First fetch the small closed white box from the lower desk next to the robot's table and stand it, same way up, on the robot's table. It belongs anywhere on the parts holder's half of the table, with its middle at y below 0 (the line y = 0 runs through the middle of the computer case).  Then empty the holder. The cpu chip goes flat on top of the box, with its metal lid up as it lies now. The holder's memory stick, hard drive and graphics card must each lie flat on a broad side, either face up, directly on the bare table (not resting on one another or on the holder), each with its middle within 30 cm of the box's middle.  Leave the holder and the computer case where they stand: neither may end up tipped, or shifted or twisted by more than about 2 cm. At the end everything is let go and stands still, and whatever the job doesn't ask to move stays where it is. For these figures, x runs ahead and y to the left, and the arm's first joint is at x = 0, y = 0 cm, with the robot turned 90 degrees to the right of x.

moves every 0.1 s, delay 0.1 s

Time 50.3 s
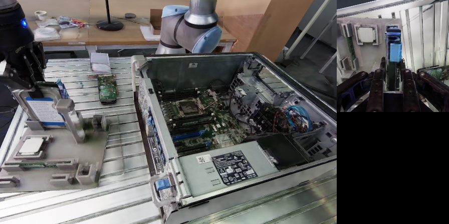C546 R434573322500600500491500600025

R501501501500500500475
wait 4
R501496501
R501490501
R501485501
R500480500
R499476499
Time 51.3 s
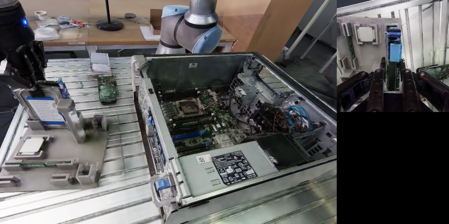C546 R435571322500600501491499600025

R499475500
R499475500
R500475500
R500475500
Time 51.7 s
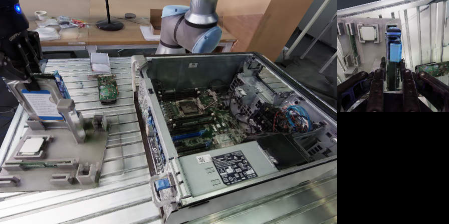C546 R435566322500600501491499600025

R500475500
R499475500
R499475499
R499480499
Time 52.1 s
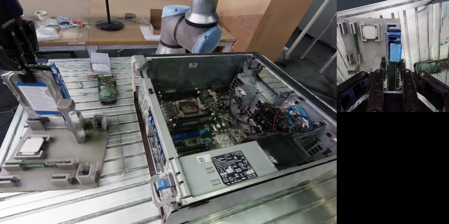C546 R434560322500600501491499600025

R500485499
R500490500
R500494500
R500496500
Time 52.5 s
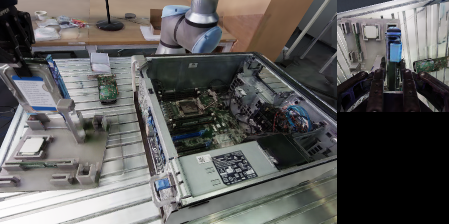C546 R434558322500600501491499600025

R500497500
R500497500
R500498500
hold
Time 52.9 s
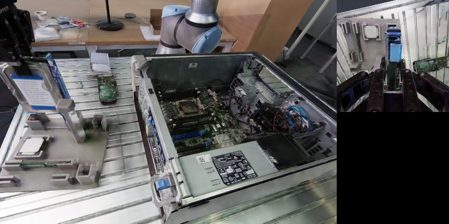C546 R434557322500600500491500600025

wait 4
R498501503499500499490
R492504512498499497490
R484507525495497495490
R476511540492495492490
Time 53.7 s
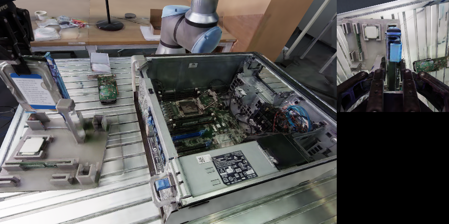C546 R433558324502600499490502599025

R469514555489493490490
R464515566485491490490
R463515574481491491490
R464514578478490493490
